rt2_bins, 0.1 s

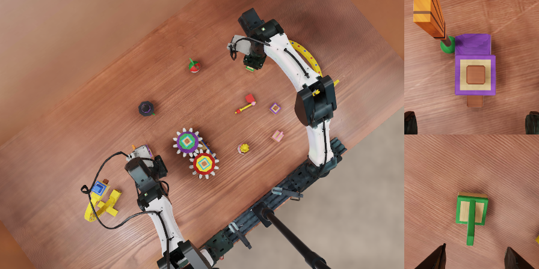R 441 -312 89, 1 -1 -100, 52 -85 2, 40. L 381 209 65, 47 -11 -87, -24 -97 0, 65. Camera 253 65 1273, 7 -6 -100, -61 -79 0

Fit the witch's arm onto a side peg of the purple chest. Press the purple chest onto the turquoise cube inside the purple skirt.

0 128 128 128 128 128 128 142 128 128 128 128 128 128 71
